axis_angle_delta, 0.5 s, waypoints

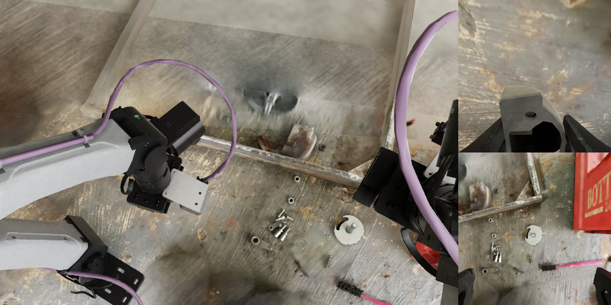R 275 -172 319, 48 2 -88, -1 -100 -2, 90. L 172 181 69, -1 0 -100, -97 -22 1, 39. Camera 23 -50 796, 36 21 -91, 49 -87 0

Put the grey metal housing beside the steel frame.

right position: 0.0 0.0 0.0
left position: -1.7 11.5 0.0; rotation: 0.06 -0.06 1.00 5.6; gripper: 0.0
